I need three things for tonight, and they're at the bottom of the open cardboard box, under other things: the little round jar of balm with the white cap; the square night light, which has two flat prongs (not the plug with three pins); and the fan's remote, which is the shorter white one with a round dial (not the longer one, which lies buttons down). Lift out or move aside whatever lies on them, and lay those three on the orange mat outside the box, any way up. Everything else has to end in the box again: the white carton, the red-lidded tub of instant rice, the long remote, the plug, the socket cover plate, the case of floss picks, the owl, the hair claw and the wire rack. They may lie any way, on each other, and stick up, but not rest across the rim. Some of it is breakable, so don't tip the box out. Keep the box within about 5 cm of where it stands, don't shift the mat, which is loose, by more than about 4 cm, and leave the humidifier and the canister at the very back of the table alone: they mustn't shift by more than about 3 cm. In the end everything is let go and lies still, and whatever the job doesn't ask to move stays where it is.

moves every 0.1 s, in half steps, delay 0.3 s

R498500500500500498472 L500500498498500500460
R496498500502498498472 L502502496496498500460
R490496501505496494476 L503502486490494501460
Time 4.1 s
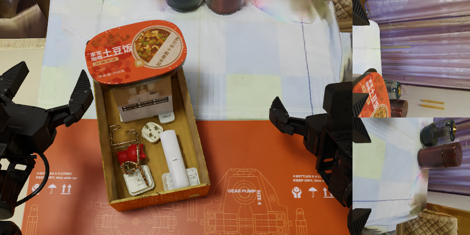C569 R562679335492560580599498511108e576672215 L442646337517525595599500483108e429677210

R486496499507494489488 L508508475480492502463e505500554
R466492499514486479500e568476474 L513508463480490502480e478496552
R474494500511490483500e561478483 L502496478482492504490
R465502495510486479500 L493508466468486505500
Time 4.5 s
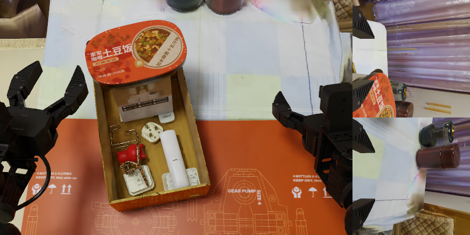C569 R560678335493557582599494513080e580670213 L443650334513536593599498487063e428677214

R456488502521482468500 L494518448454480506500e324428579
R439490495523476464500 L493522424438476505500e221342568
R435492494523476464500 L485546399418468505500e167236577
R437490495523476462500 L468586380396460509500e183154593
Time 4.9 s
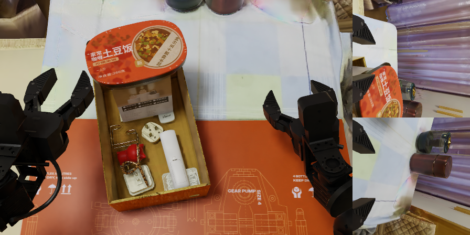C569 R554674336495547588594474520080e592665211 L448649332510540591599499489054e416671223

R436490498523476462500 L437630369379450516500e254116603
R438486501525476464500 L396654368374438527500e339124592
R438486501525476464500 L359652374377424535500e406154572
R440486501525478462500 L333642378377414537500e448174555
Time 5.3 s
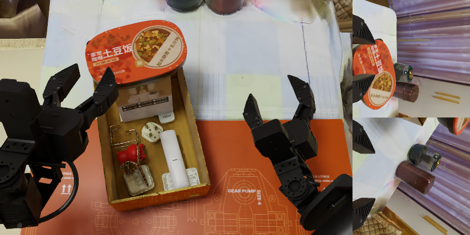C569 R544672336491534594582449526080e602659214 L463639325519548586598493482054e390653234

R440484501525478462500 L313632384379406539500e471214537
R440484501525476462500 L308616390383402540500e488244523
R442486501525476462500 L315592407401406539500e497290508
R442486501525478464500 L335564426421418537500e502334500
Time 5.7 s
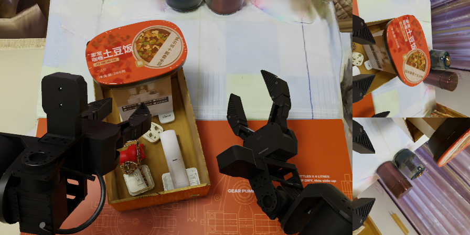C569 R532667337484519597560424525080e607654223 L474649312517575564598494481054e378621251

R442486501525478464500 L371534453448438529500e503380492
R440486501525478464500 L426508484479466516500e503430490
R446486503523478464500 L476498502499492506500
R450488502521480468500
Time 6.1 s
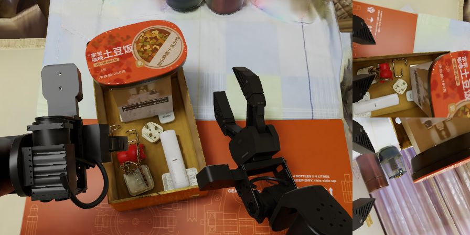C569 R518663337470506595530406515080e608649233 L453663297485597519598511519054e378596256

R466490503518486476500
R474496500511490483500
R486498499505494492500 Le504480500
R494500501 Le504480500
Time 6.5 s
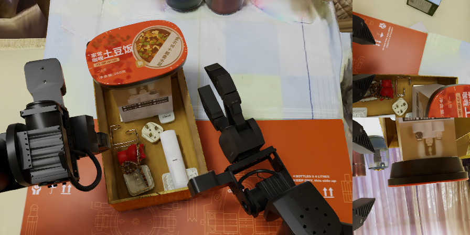C569 R509660337459499591509400503080e608646240 L450663298482597518596513523054e378589255

hold
hold
hold
hold
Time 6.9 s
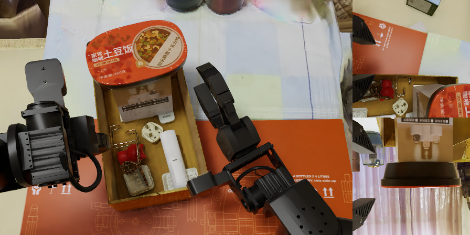C569 R507660338456498590504400500080e608646242 L450663298482597518596514523054e379587255

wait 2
R487500513500506500500
R474500528500512500500
R459498542498516500500
R458498548498518500500
R460494544500514502500
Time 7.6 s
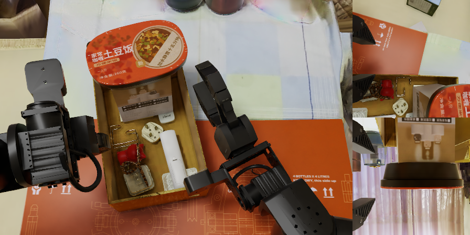C569 R505660340460498591503400500080e603648245 L450663297482597518596514523054e379587255

R478498524500506500500
R488500521
R490502525
R486498525
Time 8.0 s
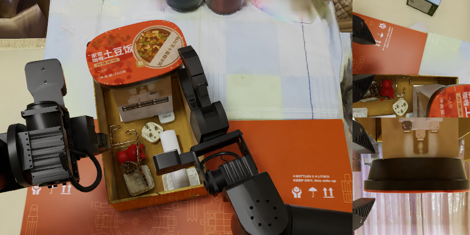C569 R498659348468499595504400500080e591653251 L450663297482597518596514523054e379587255

R490496523
R492498519
R493498517
R495498514
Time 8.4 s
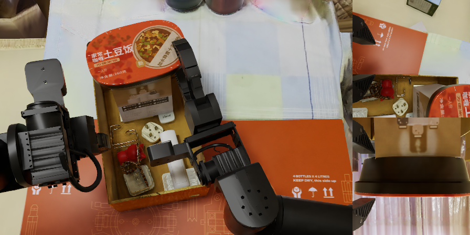C569 R495660353468499595503400500080e588654253 L450663297482597518596514523054e379587255

R495498514
R493498515
R495496510
R499496506
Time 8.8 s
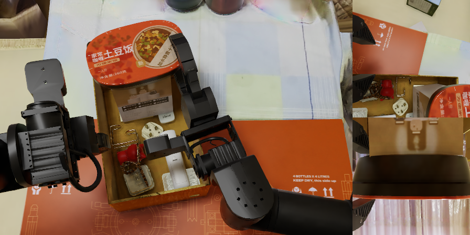C569 R494660355468499595503400500080e586653255 L450663297482597518596514523054e379587255

hold
hold
hold
R500498500500502500460
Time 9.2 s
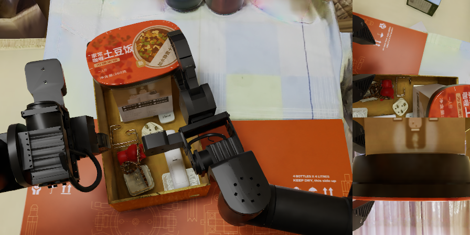C569 R493660357468499595503400500080e585653256 L450663297482597518596514523054e379587255

R500498500500500500460
R500500500500500500460
R502500500500500500460
R502500500500500500460
R502500500500500500460
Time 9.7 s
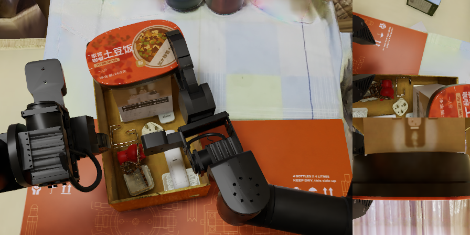C569 R493659357469499595503400500055e585653256 L450663297482597518596514523054e379587255

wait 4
R512484503
R520470504
R544462498492502499490
R561460489486502497490
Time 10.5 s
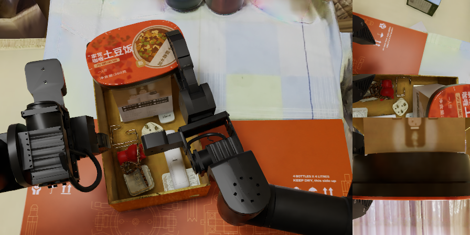C569 R493659357468499595503400501055e586653256 L450663297482597518596514523054e379587255

R586466475475502492490 Le506478499
R603478463465502489490 Le506474499
R611478456463502489490 L498498502
R609480455463502489490
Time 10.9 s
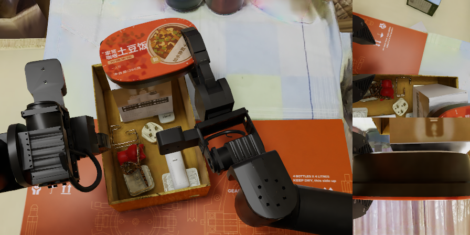C569 R503656355469512594500401512055e595647254 L450663297482597517596513523054e379586255

R602494451461504489490
R594504450461504489490
R582518449461502487490 Le504484498
R576526449461502487490 Le504482498
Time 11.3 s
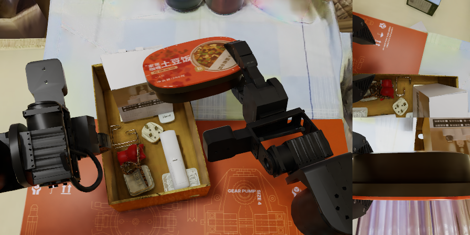C569 R525658344473544585492410544055e614632248 L451663297482597518596514523054e380583255

R570538446459502487490 L508502503498500502500
R568544446459502487490 L520506502496498502500
R564550448459504487490 L551514506490498505500
R564554450459504485490 L579520505486498505500
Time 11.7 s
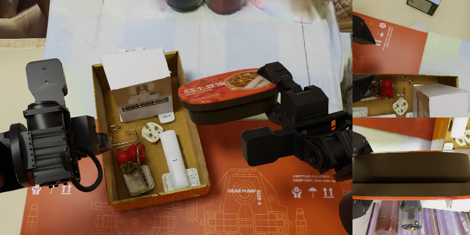C569 R543668329480575562484435574055e624620240 L451663297482597517596514522054e383581257

R549572462469502491490 L591530508485498507500
R542592470479502494490 L597540506480496506500
R526600478488502495490 L570558502480496506500
R513592489 L540572499482496506500
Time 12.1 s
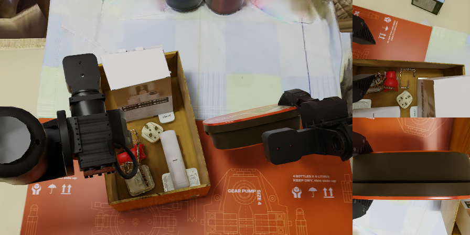C569 R554679319487590541481457589055e626615238 L462666298477597510595520523054e393582268

R501570494 L508580497486496505500
R499552494 L492584495490498505500
R498532500 L486566495492498505500
R498522498 L490546495494500503500
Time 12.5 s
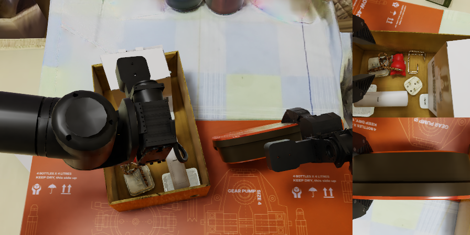C569 R559697316490593534481464591055e626618236 L474678299474597499594526522054e407593280

R498510500 L496522500
R496504500 L498508500
R496500502
R496500502
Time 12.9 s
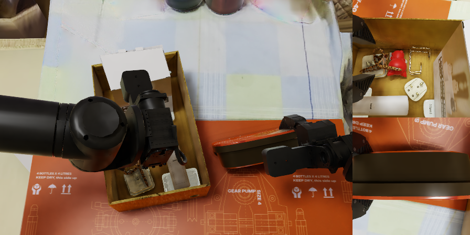C569 R559703315490594534481465592055e625621236 L473690298472596494593529522054e409599282

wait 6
L494518499498500504500
L490534499497502508500
L492526497497502508500
L492520497
L490522497
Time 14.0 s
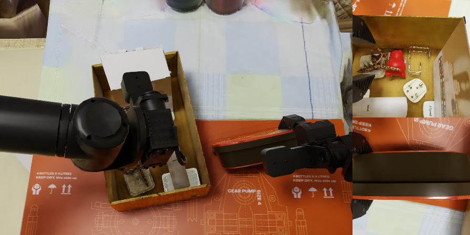C569 R559704316490594534481465592055e625621236 L472692298470595494593531521054e410600282

L490526495
L492520499
L492516499
L492514499
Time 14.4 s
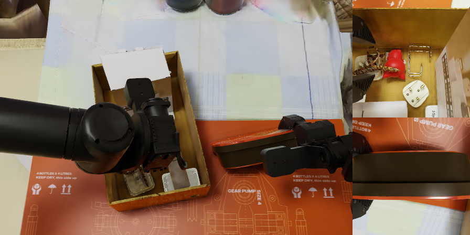C569 R559704316490593534481465592055e625621236 L470698297468594493592533520054e411602283

L492514499
L494516499500500502500
L494512499
L498506498
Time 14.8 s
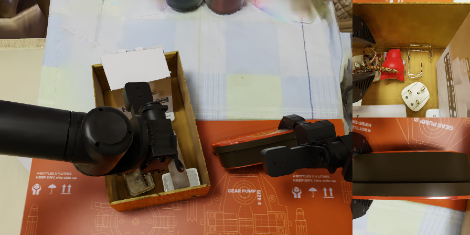C569 R559704316490593534481465592055e625621236 L469700297468594493592533520054e411603283

hold
hold
hold
R500500500500500500540 L500502498500500500494
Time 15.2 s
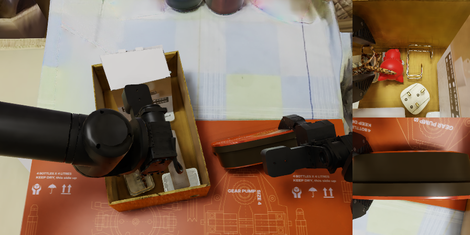C569 R559704316490593534481465592055e625621236 L469702297467594493592534520054e411604283

R500500500500500500540 L498502498500500500494
R500500500500500500540 L498500498500500500488
R500500500500500500533 L500500498500500500488
R500500500500500500519 L500500498500500500494
R500500500500500500510 L500500500500500500494
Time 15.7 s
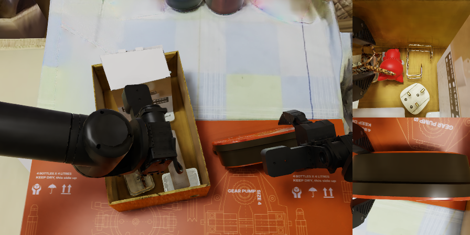C569 R559704316490593534481464592082e625621236 L469702297467594493592534520051e411604283

R500502498 L500500500500500500494
L500500498498500500504
R502502498
hold
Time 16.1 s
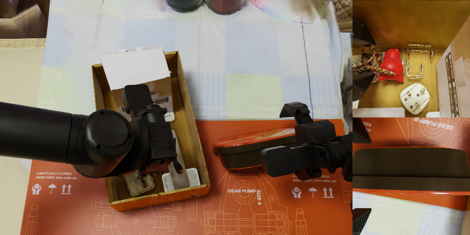C569 R559703316490593534481464591108e625621236 L469702297467594493592534520050e411604283

R502502498 L502482500
R502500498 L504464500
R505486494 L507456513502506500500
R507474489 L504458522502512500500
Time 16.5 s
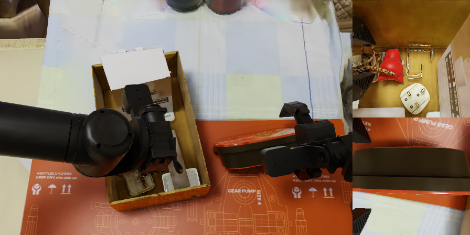C569 R558703316490593535481464591108e625621236 L468702297467594492592534520050e411603283

R518438478 L496474543502524500500
R521408468 L487488561502536500500
R516394477 L482496572502540500500
R507396485 L480496572502540500500
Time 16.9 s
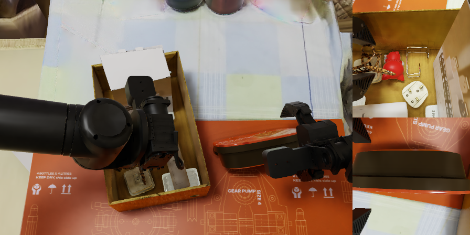C569 R559699314489593534481465592108e626618235 L470695300466594495593534512050e411600283

R478414520493498509500 L485504556502530500500e516472505
R452430550483494515500 L487512539500520502500e521476506
R431440580480494520500 L488522521500512504500
R416446594480494522500 L491532511
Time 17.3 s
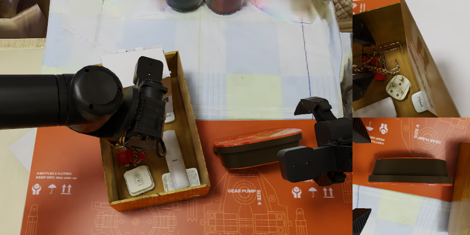C569 R559680309488594531481467592108e628610232 L467695312467594505593533485050e412597283

R410450598480494522500 L496530500
R412450594478494522500 L496524496
R410452592476494522500 L498510500500500500504
R412454592476496522500 L498506496500500500504e506486501
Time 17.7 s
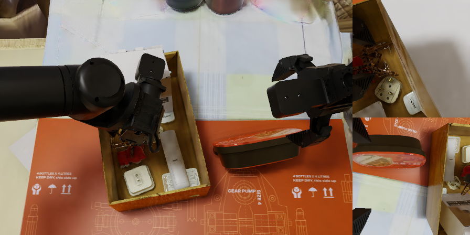C569 R542668326472595513479481596108e617617252 L465700316467594508592534479046e415596284

R500500500500500500500 L500500500
R500500500500500500500 L500500500500500500504
R493500507492498503500
R483492515 L500502500500500500504
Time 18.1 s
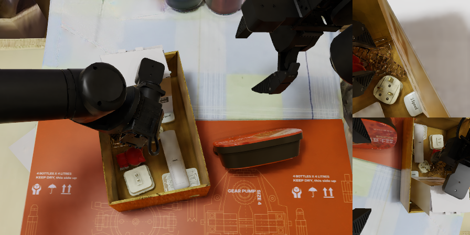C569 R529661339462592503477487597108e602619269 L465702316467594508592534479040e416596284

L500500498500500500504
R504502498
R504504498 L500500498500500500504
R504504498
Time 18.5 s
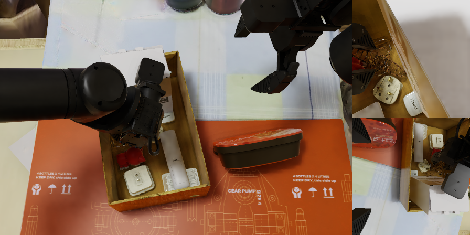C569 R528661340460592500477490597108e602619269 L465702316467594508592534479034e416596284

R504502498 L500500500500500500504
R504502498 L500500500500500500504
R504504498
R504504498 L500500500500500500504
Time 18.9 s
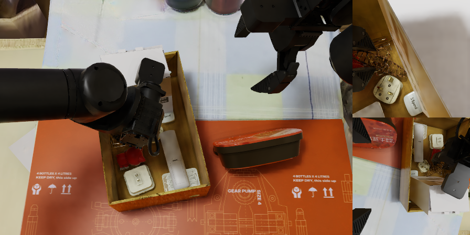C569 R528661340460592500477490597108e602619269 L465702316467594508592534479029e416596284

R504502498
R504502498
R504504498 L498498500500500500527
R504504498 L498498500500500500528
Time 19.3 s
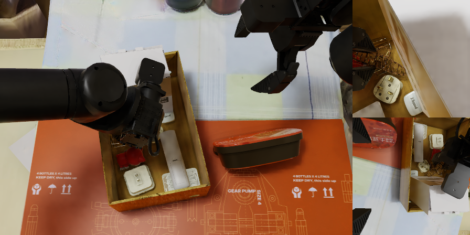C569 R528661340460592500477490597108e602619269 L465702316467594508592534479026e416596284

R504502498 L504482500500500500522
R504502498 L510468497500500500509
R492502501496500500500e499480508 L521448492
R482500504494500503500e491476515 L527438484
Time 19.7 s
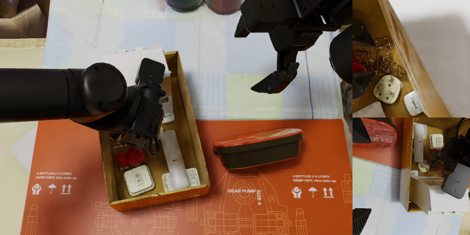C569 R528661340460592500477490597108e602619269 L465701316467594507592534479051e416595284

R457494518492502503500 L526454478501486492500
R426490522488500505500 L520476470503472486500
R398486525485498509500 L512494455502464482500
R390484532483500510500 L515500444502462480500
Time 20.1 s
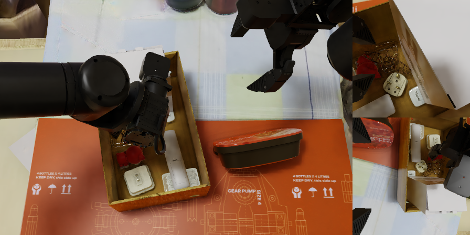C569 R525660341459591498477492597108e599617271 L469693313468594507593533481053e415591284

R384492524485500507500e396472547 L517504436500462478500
R381498514487498507500e399472537 L518506434500462478500
R402506502494498503500 L515506442500466482500e456548480
R413512493 L513504447499470484500e460556479
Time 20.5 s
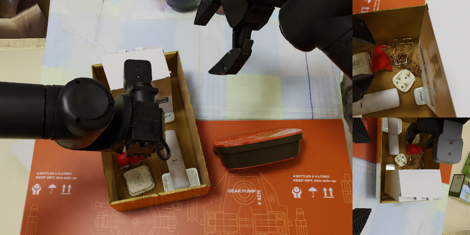C569 R501658346453587487477502597108e580614281 L473691303481598501598518512053e406594280

R439512491 L513504459499478486500
R459510493 L512502471499486490500
R484506499 L505500486499494494500
R496504500e498490502 L501500494e494516495
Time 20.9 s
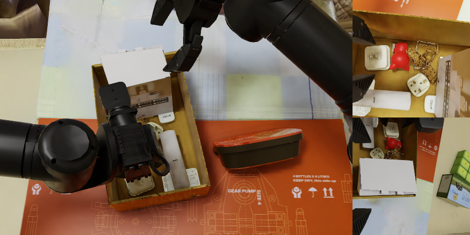C569 R484659346452586485476504597108e567612285 L475693295492600499594508532053e399600276

R504502502e504490502 Le496514496
R508502503
R506502503
R506502501
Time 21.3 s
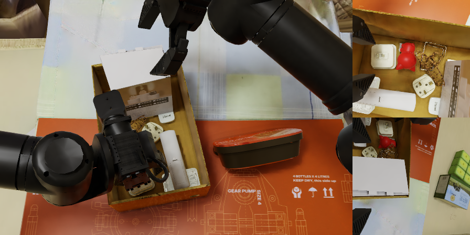C569 R480659345452586484475504597108e563611286 L476693292495600498593505536053e397603275

R506502501
R504502502
R504502502
R504502502
R504502502
R504502502
R504502500
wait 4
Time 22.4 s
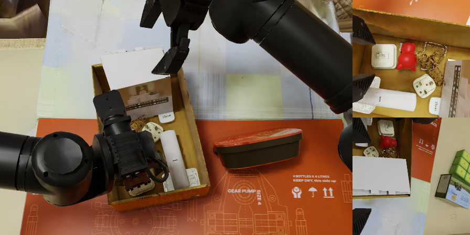C569 R480660346452586485476504597108e564611286 L476693292496600498593505536053e397603275

R494516497 L492512503502500498468
R486530495 L484526503503500494468
R475546490 L482546500501500494476
R471548488 L486552497500500496491e485540483
R475544488 L488546497e489540487
R479536492 L496526496
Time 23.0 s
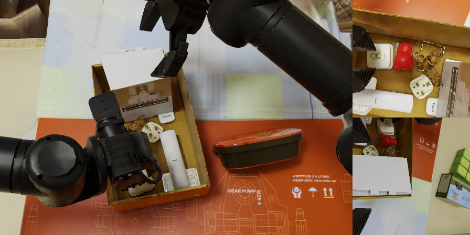C569 R479663346452586485476504597108e563612286 L474696293499600501593501536027e394605273

R483528493 L500508500
R486524495
R488518495
R488516495e494494503
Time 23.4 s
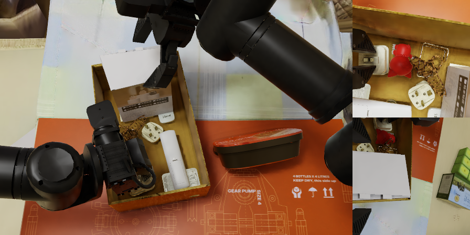C569 R475671344452586485476504597108e560616285 L472703293500600500593500536022e392610271

R488514497e494492503
R494512501
R492512499
R490510497
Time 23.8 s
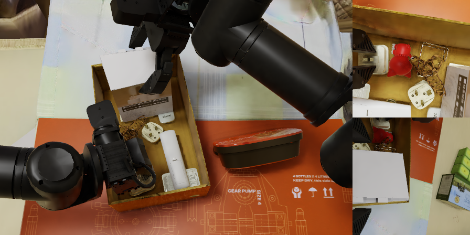C569 R473675343452586484476504597108e559617285 L472703293500600500593500536022e392610271

R494506497
R496502498 Le498508496
R496502498 Le498508496
hold
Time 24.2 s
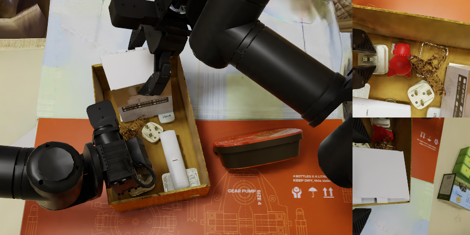C569 R472677343452586484476504597108e558617285 L472703293500600500593500536022e392611271

hold
hold
hold
hold
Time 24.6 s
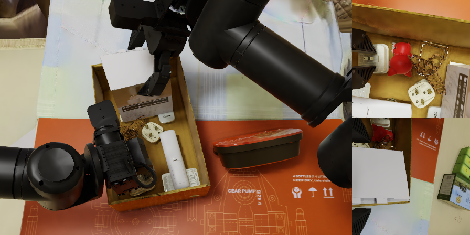C569 R472677343452586484476504597108e558617285 L473703293500600500593500536022e392611271

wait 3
R500500500500500500460 L500500500500500500477
R500500500500500500460 L500500500500500500477
R500500500500500500460 L500500500500500500485
R500500500500500500460 L500500500500500500495
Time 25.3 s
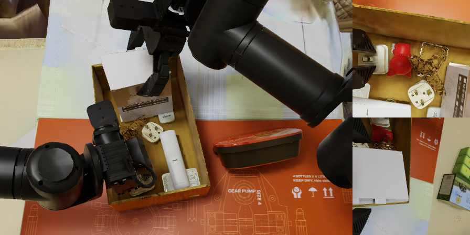C569 R471677343452586484476504597106e558617285 L473703293500600500593500536019e392611270

R500502500500500500460 L500500500500500500495
R500502500500500500460 L500500500500500500495
R500502498500500500460
R500490498 L502486498
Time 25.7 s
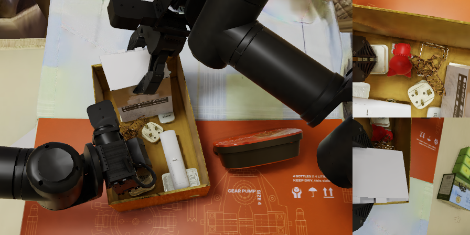C569 R471677343452586485476504597082e558617285 L473703293500600500593500536005e392611270

R500478500 L502472498
R500440500 L506434496
R500402504502500502490 L505402494
R499372508506500503490 L505380494
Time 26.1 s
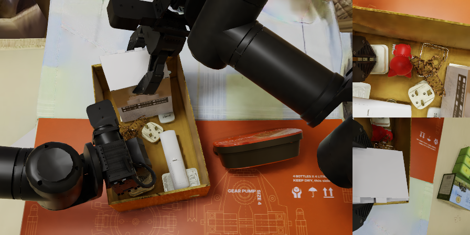C569 R471676342452586484476504597081e558615285 L472701292500600500593501536005e391610270

R501366508506500501490 L499372490e478468482
R505382508506500501490 L470394480504504498495e456478456
R509400509506500503490 L447420470504508496495
R539438511 L414458455502510498495
